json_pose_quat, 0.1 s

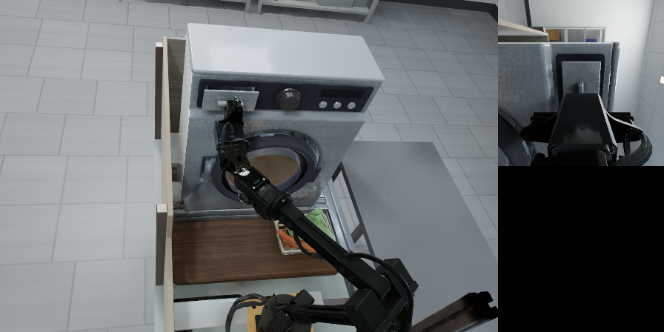R 311 116 426, 100 4 -1, 1 0 100, 7. Camera -207 245 927, 59 -22 -77, -12 -97 19
{"arm": {"position": [0.311, 0.116, 0.426], "rotation": [0.487, 0.491, 0.513, 0.509], "gripper": 0.007}}

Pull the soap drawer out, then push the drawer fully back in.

{"arm": {"position": [0.327, 0.115, 0.425], "rotation": [0.490, 0.491, 0.513, 0.506], "gripper": 0.000}}
